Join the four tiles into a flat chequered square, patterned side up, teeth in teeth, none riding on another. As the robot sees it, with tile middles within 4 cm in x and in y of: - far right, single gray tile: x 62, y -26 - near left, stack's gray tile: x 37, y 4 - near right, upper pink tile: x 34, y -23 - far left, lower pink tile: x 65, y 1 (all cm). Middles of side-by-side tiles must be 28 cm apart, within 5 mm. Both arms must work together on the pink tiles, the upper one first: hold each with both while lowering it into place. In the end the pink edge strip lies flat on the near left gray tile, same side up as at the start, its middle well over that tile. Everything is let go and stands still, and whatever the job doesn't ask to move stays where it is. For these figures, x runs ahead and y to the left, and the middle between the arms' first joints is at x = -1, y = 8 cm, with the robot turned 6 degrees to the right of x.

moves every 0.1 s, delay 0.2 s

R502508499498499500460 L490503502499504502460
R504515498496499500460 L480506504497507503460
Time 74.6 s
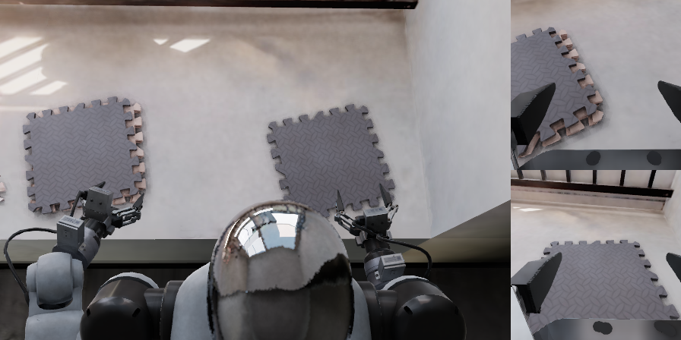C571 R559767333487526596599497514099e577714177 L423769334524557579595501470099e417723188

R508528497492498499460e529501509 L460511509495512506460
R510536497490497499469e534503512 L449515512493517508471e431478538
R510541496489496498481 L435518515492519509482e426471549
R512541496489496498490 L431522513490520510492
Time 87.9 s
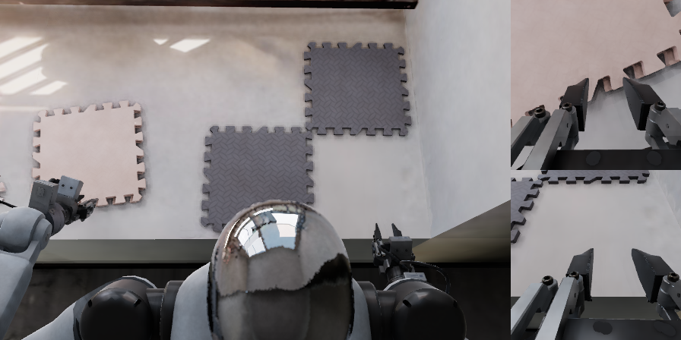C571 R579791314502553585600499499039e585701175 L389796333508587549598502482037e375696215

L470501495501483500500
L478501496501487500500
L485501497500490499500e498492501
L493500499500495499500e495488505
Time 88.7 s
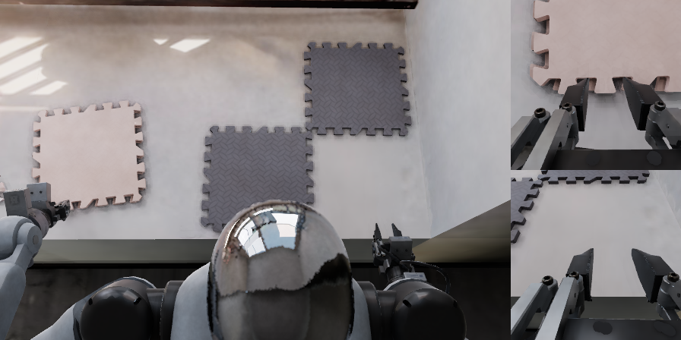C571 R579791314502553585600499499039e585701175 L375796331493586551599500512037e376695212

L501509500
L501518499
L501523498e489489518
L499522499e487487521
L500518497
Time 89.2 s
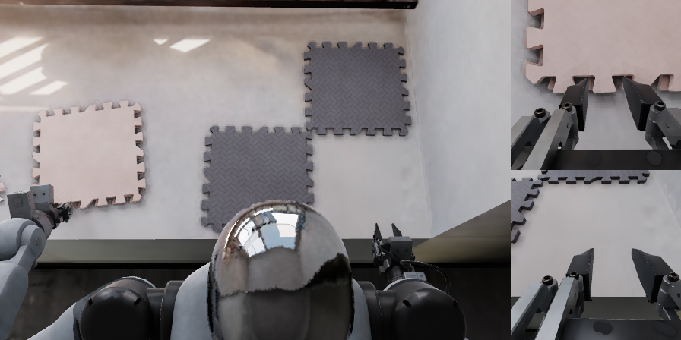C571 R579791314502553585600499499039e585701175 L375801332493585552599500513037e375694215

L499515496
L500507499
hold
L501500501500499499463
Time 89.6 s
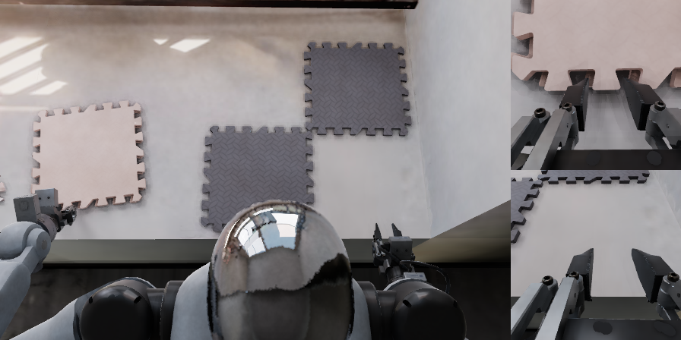C571 R579791314502553585600499499039e585701175 L375807331493586551599500512037e372692219

L501500501500499499463
L500500500500500500474
L500500500500500500476
L500500500500500500476
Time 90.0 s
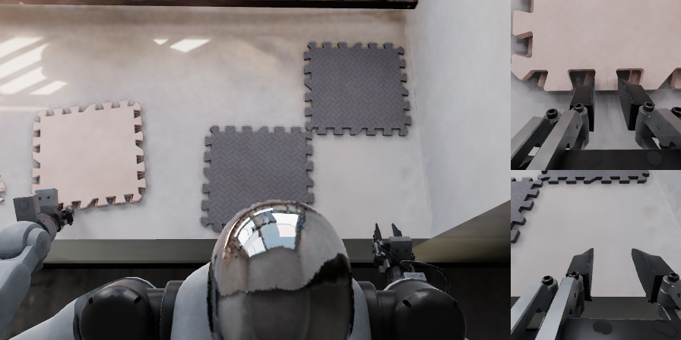C571 R579791314502553585600499499039e585701175 L375807331494586551599500513024e372692219

L501500500500500500476
L501496500
L500491500
L500484500e501490496
L501479501e501487495
L503486501
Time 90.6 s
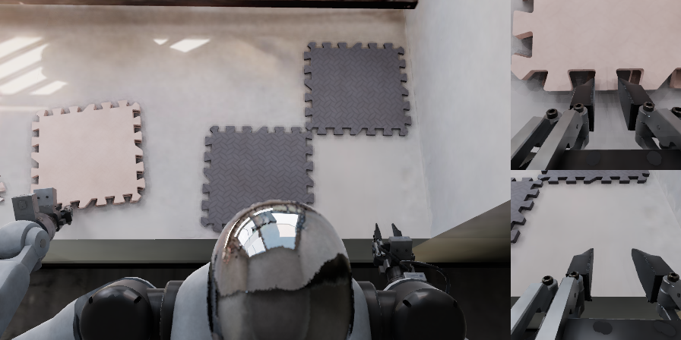C571 R579791314502553585600499499039e585701175 L374804331493586550599500513024e373691218

L503494501
hold
hold
hold
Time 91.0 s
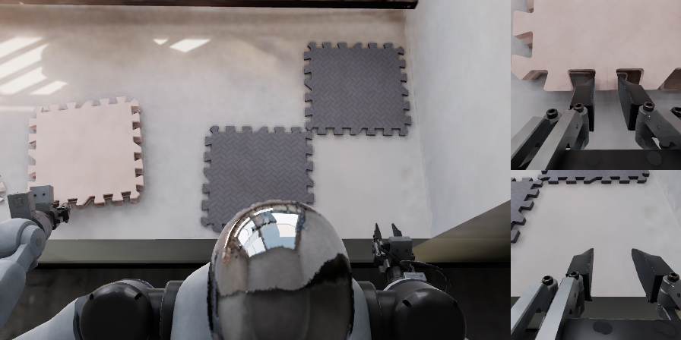C571 R579791314502553585600499499039e585701175 L375800331493586551599500513024e373688218

L512499503500503500490
L522499505500507500490
L541500509500513500490
L553500510500516499490
L565499512500518499490e487491533
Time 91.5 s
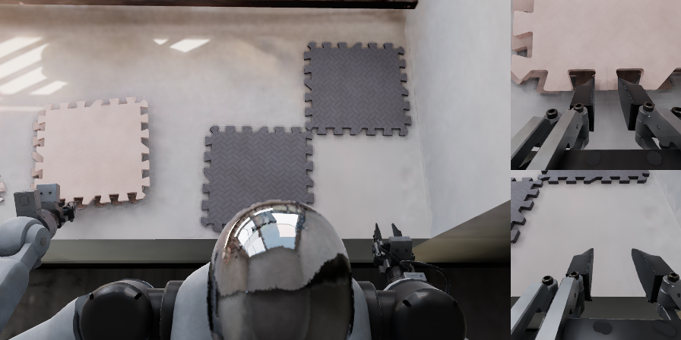C571 R579791314502553585600499499039e585701175 L382800333497586551600501504024e371687222

L567499512500519500490e486491540
L569500512500521500490
L567500512500521499490
L567499512500520499490
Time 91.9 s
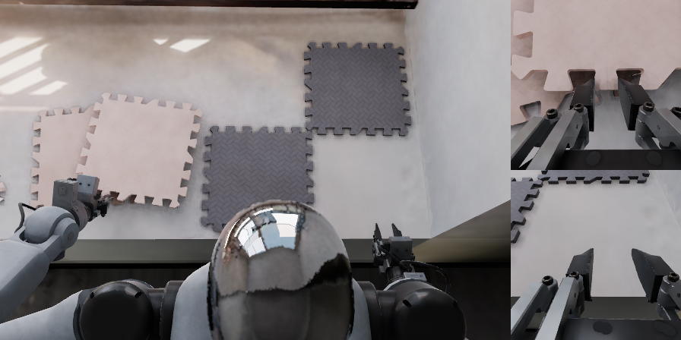C571 R579791314502553585600499499039e585701175 L409800338511586550597500478024e366685236

L566498513501520500490
L567498513501520500490
L566499512500520500490
L566499511500520500490
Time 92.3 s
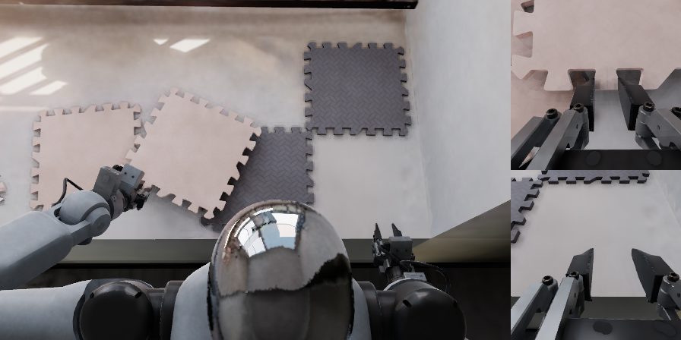C571 R579791314502553585600499499039e585701175 L435799344525586545587500451024e364682261

L564499512500519500490
L563499514501519500490
L563500515501519500490
L563500514500519500490
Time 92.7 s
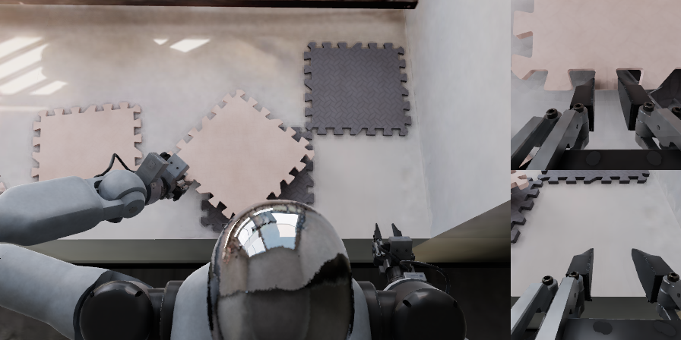C571 R579791314502553585600499499039e585701175 L462799348537586536570500429024e371680291

L562500515501519500490
L562500516501519500490
L562501516501519500490
L562499518501519500490
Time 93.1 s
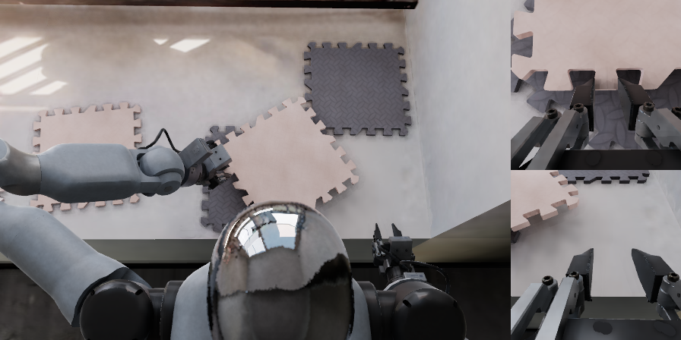C571 R579791314502553585600499498039e585701175 L489799352546585524548499412024e386680315

L561500518501519500490
L561499519502519500490
L561500520502518500490
L554500519501515500490
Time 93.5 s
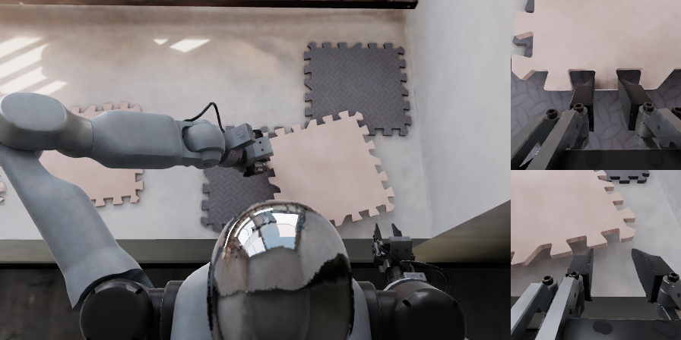C571 R579791314502553585600499498039e585701175 L515798357552585510521499402024e406681331

L547500518501513500490
L533500515501510500490
L526499512501507500490
L512500509501503500490
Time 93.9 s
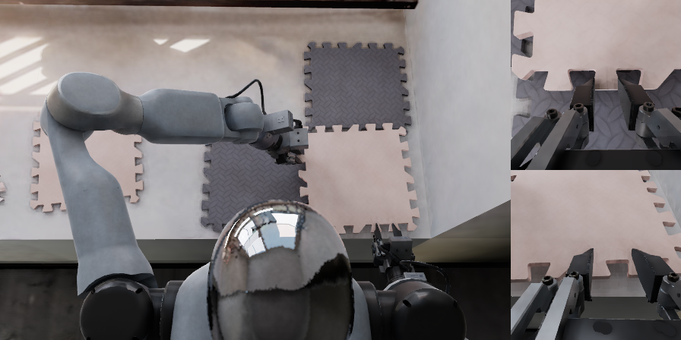C571 R579791314502553585600499498039e585701175 L534798361553585499500499400024e424682340

L505500504
L500501502
hold
hold
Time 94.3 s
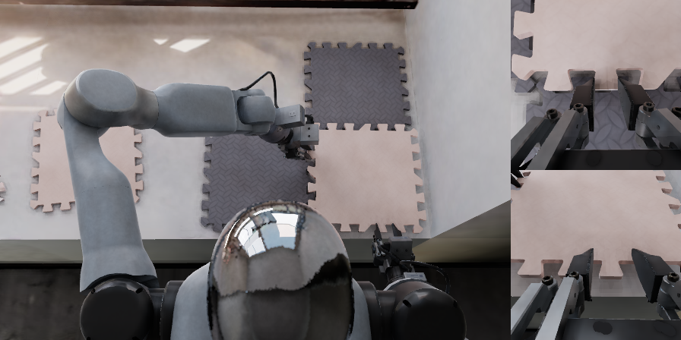C571 R579791314502553585600499498039e585701175 L537798363553585499498500400024e429682341

hold
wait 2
R499507499
R499514497499501501500
R500519496
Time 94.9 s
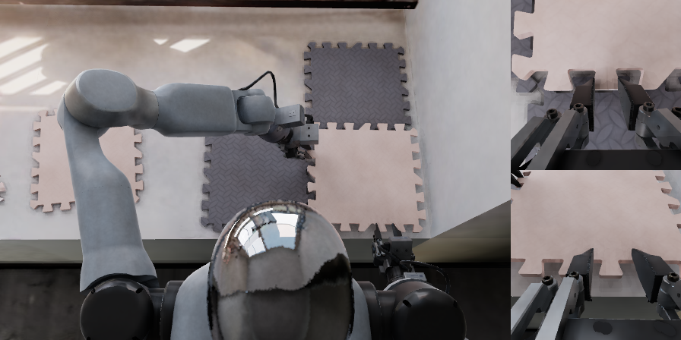C571 R579792314501552585600499499039e585701175 L537798364553585499498500400024e429682341

R501518497
R501515498
R500512499e506505504
R500507499e506502503
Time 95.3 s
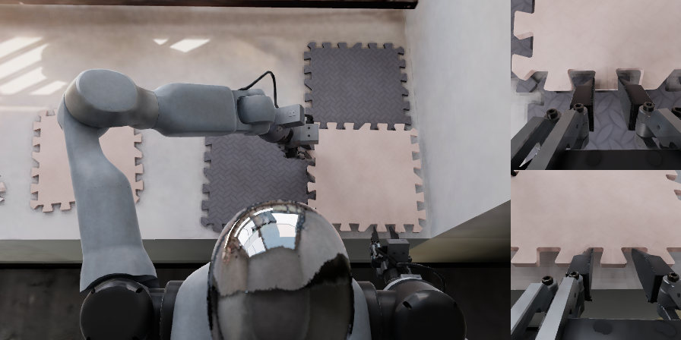C571 R579798313502553585600500498039e585704176 L537798363553585499498500400024e429682341

R499503499
R500501499500500501460
R500501500500500500460
R500502499500500500471
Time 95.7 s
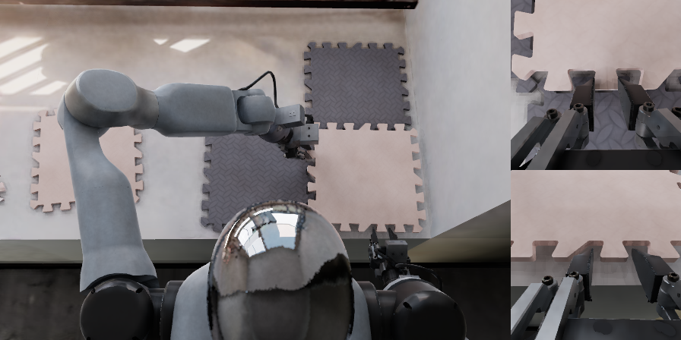C571 R579799313502553585600501498030e586705177 L537798363553585499497500400024e429682341

R500501500500500500476
R500501500500500500476
R500501500500500500476
hold
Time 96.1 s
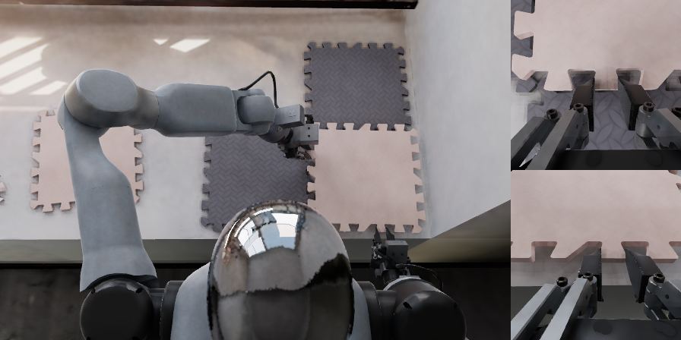C571 R579799313502553585600500498024e586705177 L537798364553585499497500400024e429682341

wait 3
R501505501 L500504501501500501490
R501508502 L501507502
R501509503501500501490 L501508502
R500506502 L500506502
R500505501 L500505501
R500505501 L499506501
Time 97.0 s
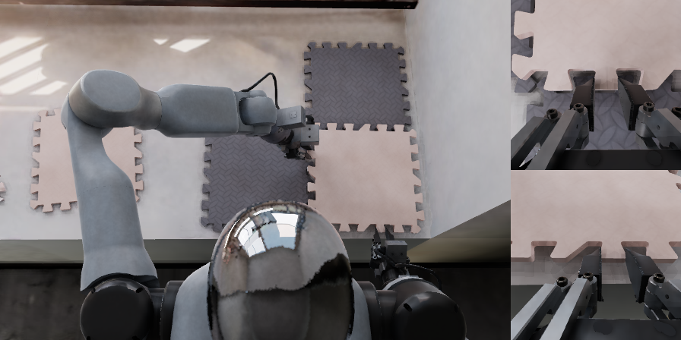C571 R579803314501553585600501498024e586708178 L537801364552585500498501400024e430683342

R500506501 L499507501
R500504500 L499505500
R500503500 L500504500e498507499
R500503501 L500504500e498507499
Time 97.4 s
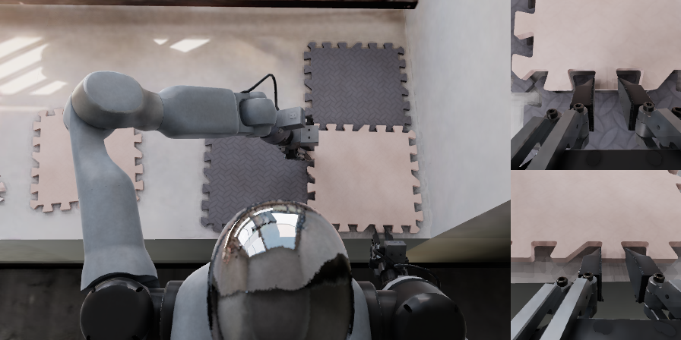C571 R579805314501553585600502498024e586709178 L537803364552585499498501400024e430685342

L499503500
Re505499501
Re505499501
hold
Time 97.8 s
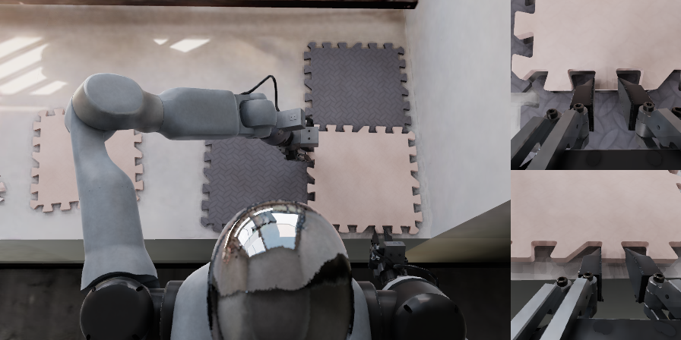C571 R579806314501553585600501498024e586710179 L537804364552585500497501400024e430686341

hold
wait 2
R501500500 L500502500500499499490
R501501501500499499490 L499504500
R501503500 L499506500
